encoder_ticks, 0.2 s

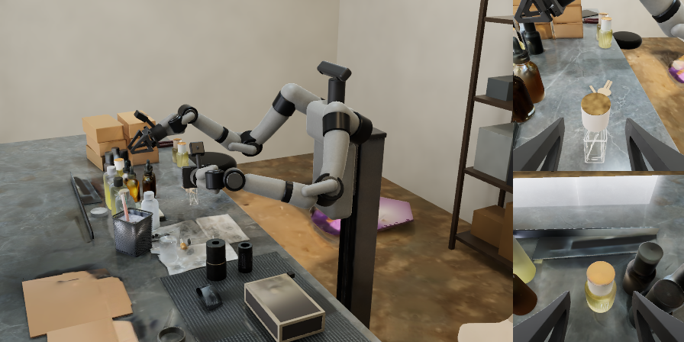R joints -27 17 9 -104 26 64 3, 706 -282 131, 89 0 -46, 0 -100 0, 53. L joints -29 31 -15 -98 29 18 -79, 562 26 121, -7 -97 -23, -100 8 0, 52. Torso joints 709. Base. Camera 1007 1700 758, -35 -87 -34, -93 37 0
1743,2238,2148,868,2349,2776,2084,53,1720,2405,1882,933,2378,2251,1151,52,709,0,0,2048

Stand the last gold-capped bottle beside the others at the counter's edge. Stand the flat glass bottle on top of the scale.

1734,2235,2144,911,2340,2749,2074,54,1725,2394,1869,934,2362,2245,1162,52,709,0,0,2048
